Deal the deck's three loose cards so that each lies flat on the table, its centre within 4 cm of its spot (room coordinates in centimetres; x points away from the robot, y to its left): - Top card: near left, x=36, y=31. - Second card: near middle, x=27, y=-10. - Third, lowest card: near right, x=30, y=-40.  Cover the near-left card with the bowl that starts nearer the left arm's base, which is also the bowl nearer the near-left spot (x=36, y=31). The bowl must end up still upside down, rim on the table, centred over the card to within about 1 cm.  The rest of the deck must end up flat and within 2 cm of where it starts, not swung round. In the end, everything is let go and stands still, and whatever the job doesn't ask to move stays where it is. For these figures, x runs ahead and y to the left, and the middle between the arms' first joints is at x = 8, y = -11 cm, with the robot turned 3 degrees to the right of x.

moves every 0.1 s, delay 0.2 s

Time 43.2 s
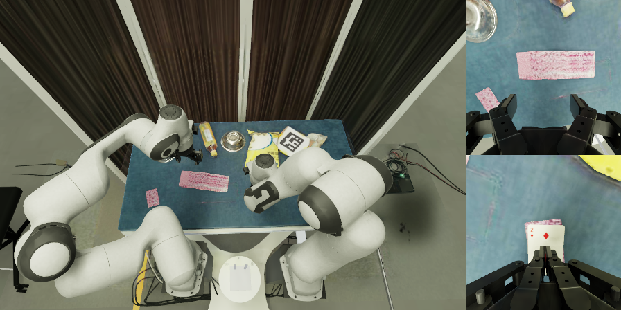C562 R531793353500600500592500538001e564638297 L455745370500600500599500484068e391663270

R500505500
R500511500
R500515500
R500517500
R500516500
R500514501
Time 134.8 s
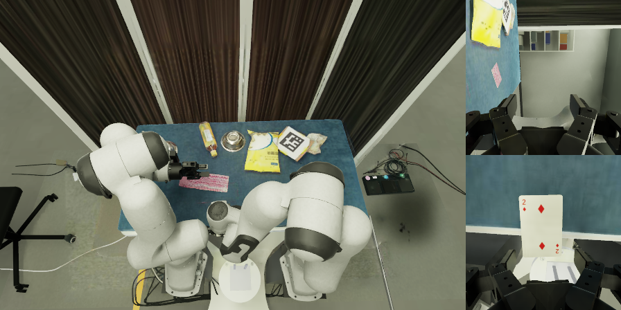C562 R491797307501600499599499511074e548641288 L476755365600500502500400500068e435646320

R495493506
R495492506
R495492506
R495492506
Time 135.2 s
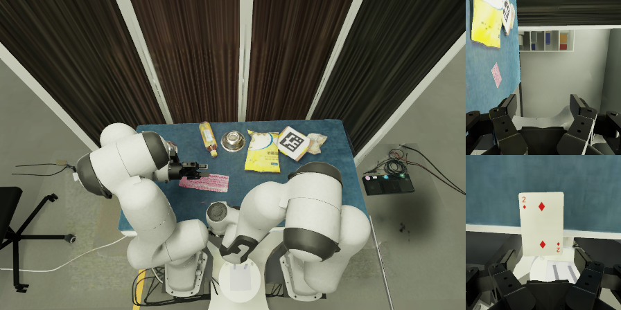C562 R491798307501600499599499511074e547641288 L476755365600500502500400500068e435646320

R495492506
R495492506
R496492505
R498493504
R501494503
R502495503
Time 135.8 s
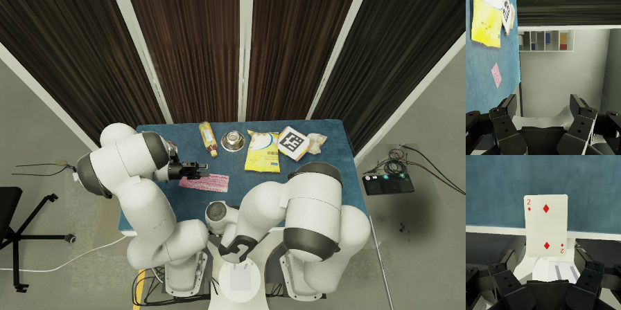C562 R489797307500600499599500510074e547641288 L476755365600500502500400500068e435646320

R502495503
R502495503
R503495503
R503495503
R503495502
R503495502
R503495502
R503495502
R504499502
R505503501
R505506499
R505510498
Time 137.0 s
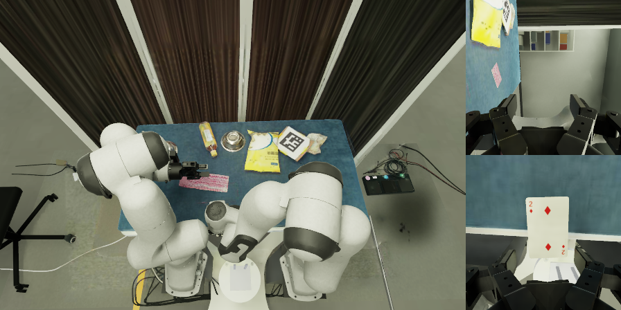C562 R489797308500600500599500510074e547641288 L476755365600500502500400500068e435646320

R504512498
R504515499
R502515499
R501516500
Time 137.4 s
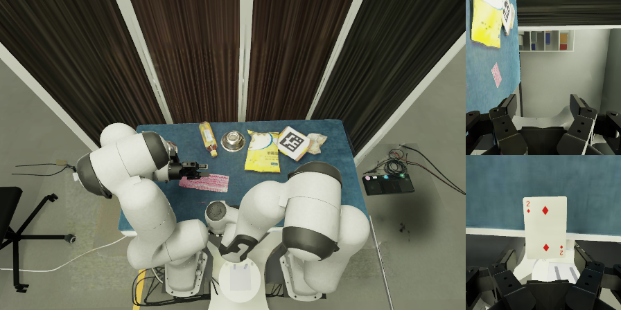C562 R490798308501600500599499510074e546641289 L476755365600500502500400500068e435646320

R500513500
R499510501
R498507501
R498506502
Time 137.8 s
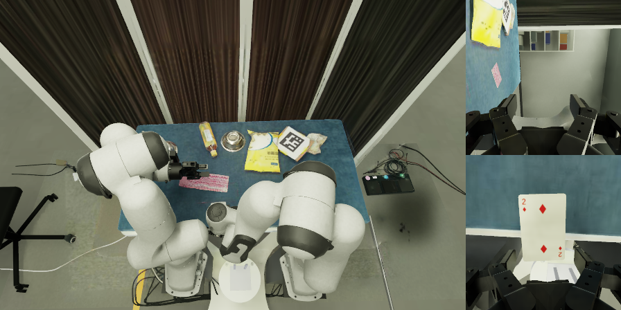C562 R490800307501600499599499511074e544642290 L476755365600500502500400500068e435646320

R497505502
R498505502
R498505502
R498505502
R498505502
R498505502
R499505502
R500504501
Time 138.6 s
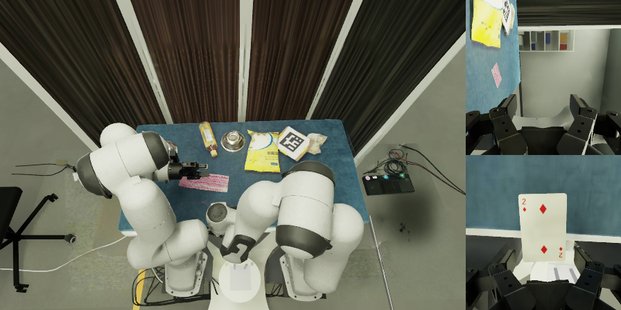C562 R490801307501600500599499511074e543643290 L476755365600500502500400500068e435646320

R500502501
hold
hold
R500499502
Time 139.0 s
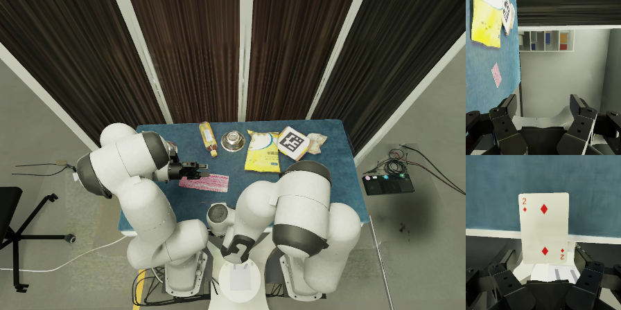C562 R490802307500600500599500511074e542644290 L476755365600500502500400500068e435646320

R500499502
R500499502
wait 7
R499500500
hold
R499501500500500500490
R500501499500500500490
R500501499500500500493
hold
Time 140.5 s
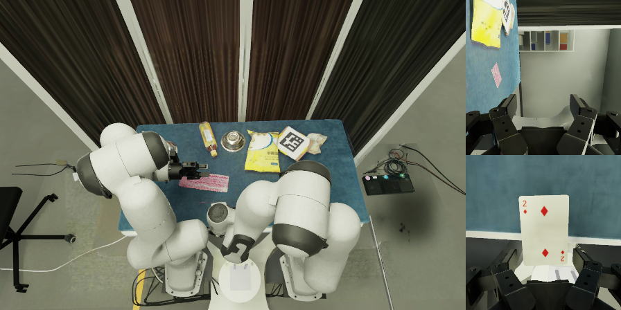C562 R490802308500600500599500511067e542644291 L476755365600500502500400500068e435646320

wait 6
R500501499500500500494
R500500499500500500494
hold
hold
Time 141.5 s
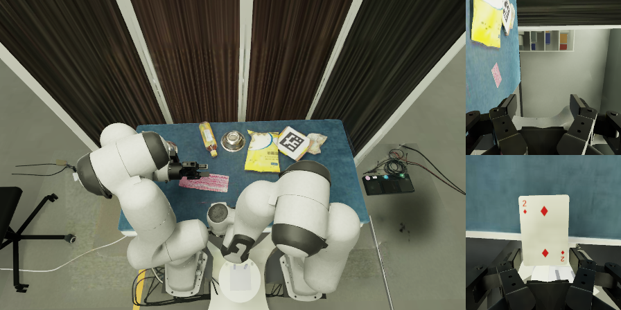C562 R490802308500600500599500511059e542644291 L476755365600500502500400500068e435646320

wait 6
R500500500500500500493
R500500501500500500493
hold
hold
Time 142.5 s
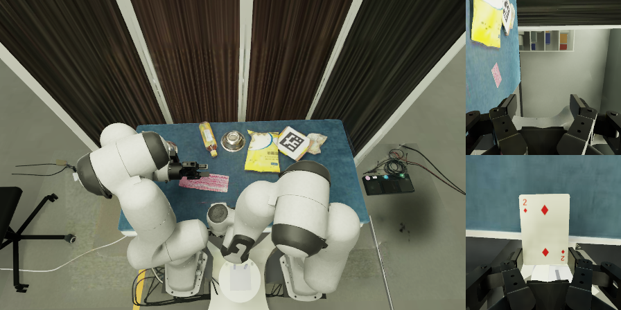C562 R490802307500600500599500511054e542644291 L476755365600500502500400500068e435646320

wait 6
R500500500500500500493
R500500500500500500493
R500500500500500500493
hold
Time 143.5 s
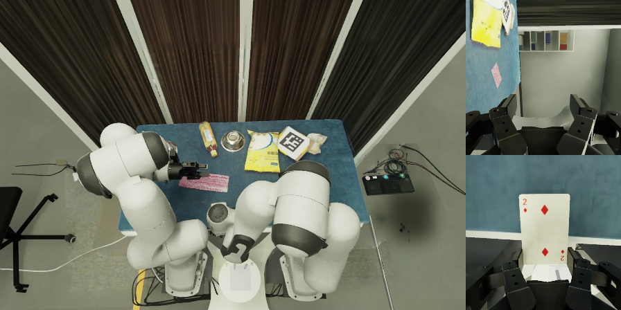C562 R490802308500600500599500511052e542644290 L476755365600500502500400500068e435646320

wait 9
R500495500
R500490500
R500479501
R500468501
R503460503
R507454505
R513453509499501500490
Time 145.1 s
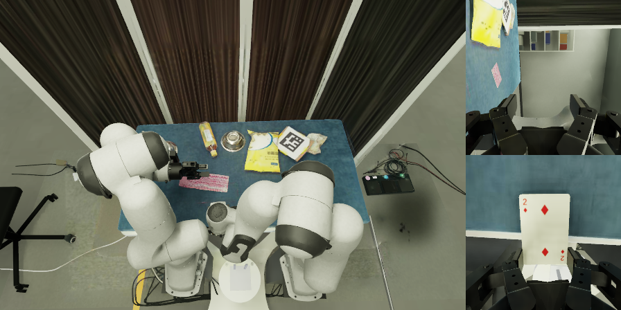C562 R489799308499600500599501511052e545642289 L476755365600500502500400500068e435646320

R520454513
R532456523499502499490
R541457531
R547458537499502500490
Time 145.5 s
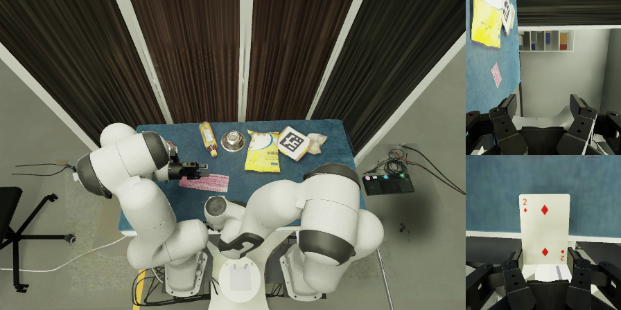C562 R489788312499600501600501509052e557638286 L476755365600500502500400500068e435646320

R550459540499502500490
R551460540
R550461538499501500490
R545465533500501500490
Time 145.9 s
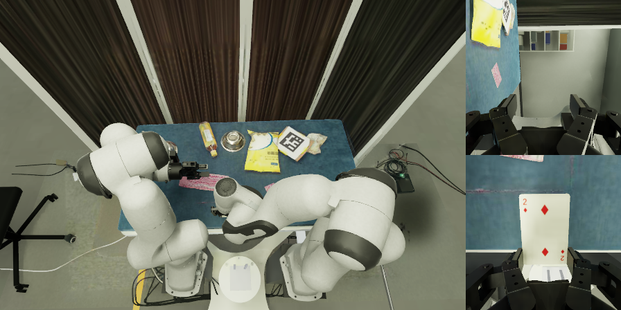C562 R498778324499600500600501504052e571635282 L476755365600500502500400500068e435646320

R540469527
R532476518500500499490
R525482511
R518488504
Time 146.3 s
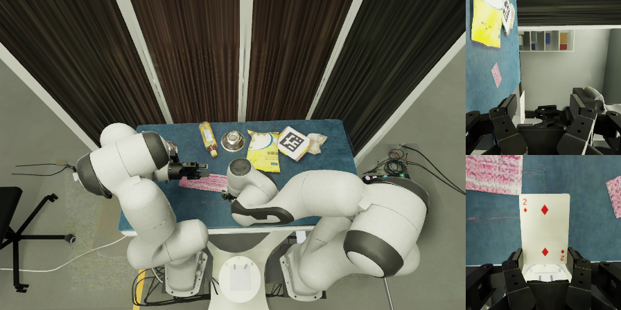C562 R509769337499600500600501501052e582635278 L476755365600500502500400500068e435646320

R513492500
R510495498
R509496497
R509496497
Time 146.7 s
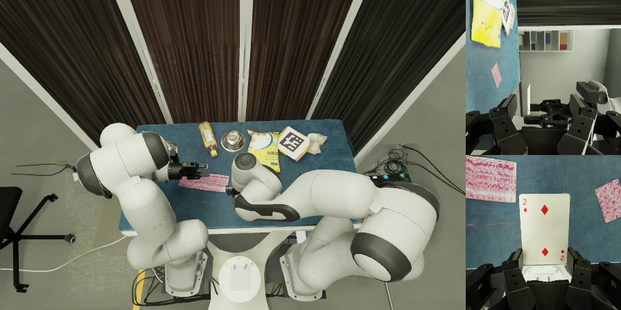C562 R512766339499600501600501500052e585636276 L476755365600500502500400500068e435646320

R509496497
R509496497
R508496498
R506497499
R503498499
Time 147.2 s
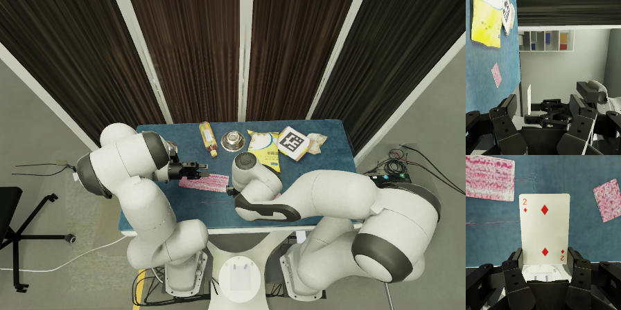C562 R513765339500600500600500501052e586636276 L476755365600500502500400500068e435646320

R501500498
R500501498
R500502498
R500502498
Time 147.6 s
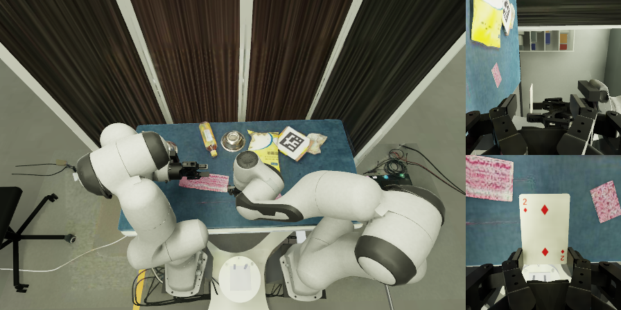C562 R514764339500600500600500502052e587636274 L476755365600500502500400500068e435646320

R500502498
hold
hold
hold
hold
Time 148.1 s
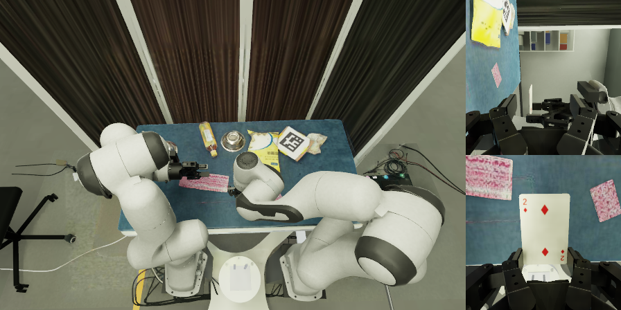C562 R514765339500600500600500502052e587636274 L476755365600500502500400500068e435646320

R500501500e499500500
R502502499498501500490e498500501
R505505498496501500490e495499502
R509508496493500500490e492499504
R512511493489500500490e489498506
R514514490485500500490e485498510
R514517487483499501490e481497513
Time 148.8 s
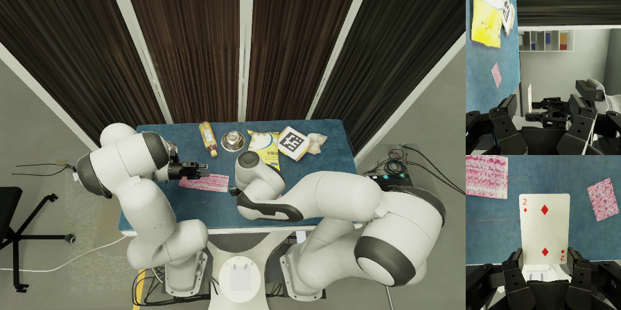C562 R517766338501600497600499502052e587636274 L476755365600500502500400500068e435646320

R513519485480499502490e477497517
R510519483479499504490e474497520
R507518482477499507490e473498524
R503515481476499510490e472499527
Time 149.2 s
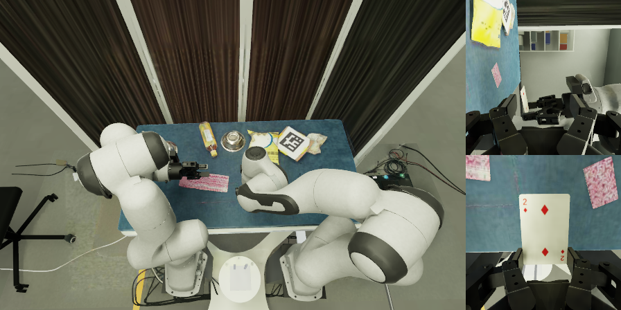C562 R523770334501598482600500504052e584636275 L476755365600500502500400500068e435646320

R497512482475500514490e472499530
R491509483476500518490e472500533
R485506486477501522490e472502536
R480503489479502526490e474503539
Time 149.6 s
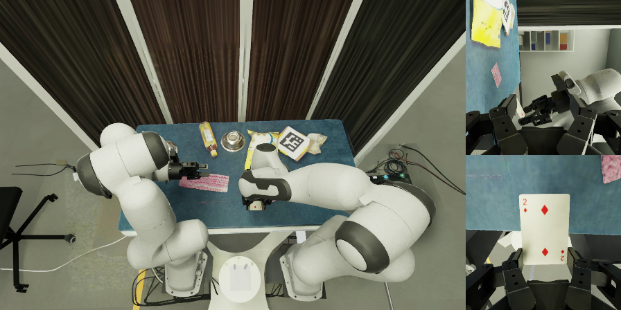C562 R527773326492591459599510503052e579635279 L476755365600500502500400500068e435646320

R474500494481504530490e476504541
R469496500484506533490e479506543
R466493508488508535490e481507545
R464490517492510537490e484509546
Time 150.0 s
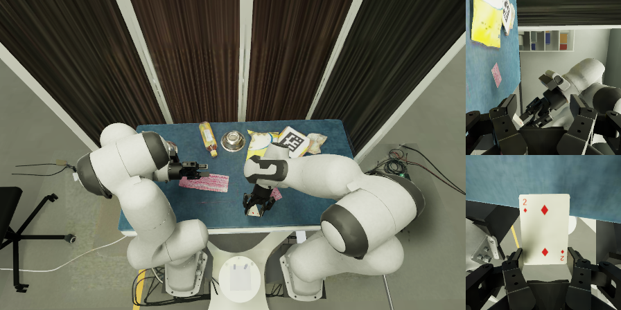C562 R523773321470576442594535497052e574635285 L476755365600500502500400500068e435646320

R464488526496512538490e487510547
R466486535500515539490e490511547
R469485544504517538490e493512547
R473485550508519536490e496513546
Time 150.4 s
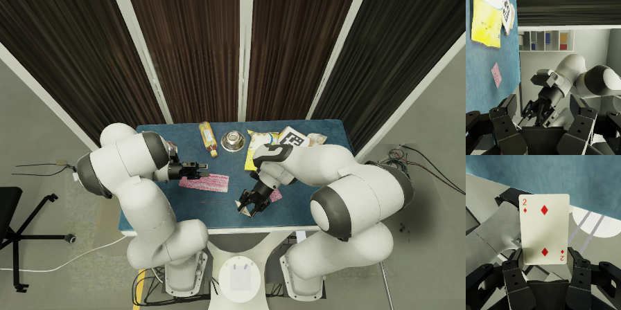C562 R515770321444557440577562486052e572636292 L476755365600500502500400500068e435646320

R477485555511520534490e499514545
R481485557513520532490e501515543
R486486559514521529490e503515542
R491487559515521525490e504515539
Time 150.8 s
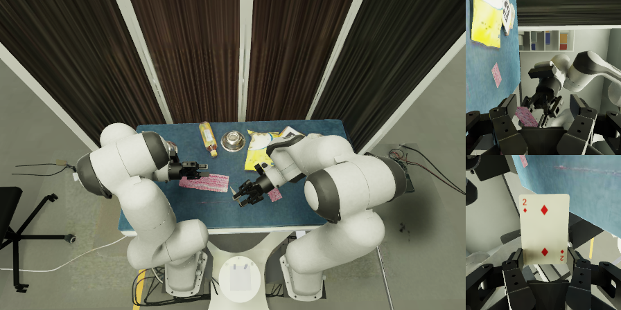C562 R506763334415531457542588480052e571639302 L476755365600500502500400500068e435646320

R496490557515520522490e505515537
R499492553514519518490e505514534
R501494548512517515490e505514531
R502496542511515513490e504513528
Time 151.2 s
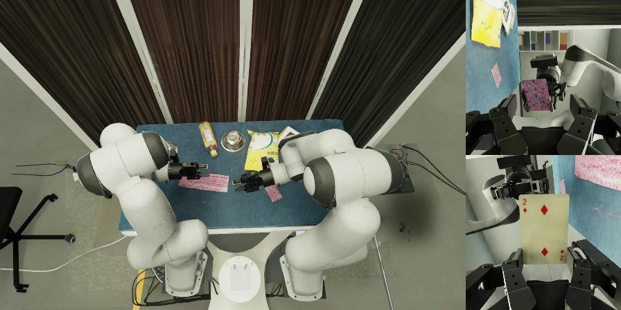C562 R504757348403513479516598489052e572641309 L476755365600500502500400500068e435646320

R502498534508512510490e503512525
R500501526506509507490e502510521
R499504518503506505490e501509518
R498505513501504504490
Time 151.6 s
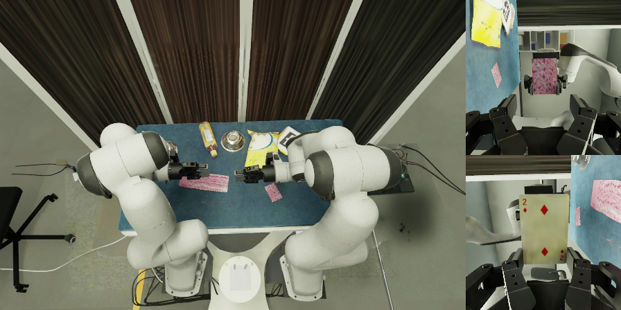C562 R505754358400503493503600498052e574643312 L476755365600500502500400500068e435646320

R497505511500503503490
R497505510500502503490
R497505510500502502490
R497505510500502502490
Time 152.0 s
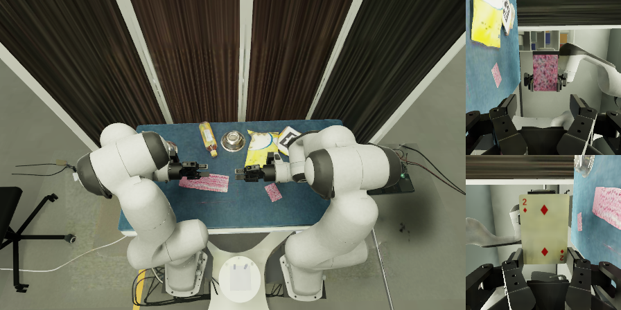C562 R505754360400502496502600500052e574643314 L476755365600500502500400500068e435646320

R497505510500502502490
R498505510500502502490
R498505510500502502490
R498505508499502502490
R498504507
R498504506
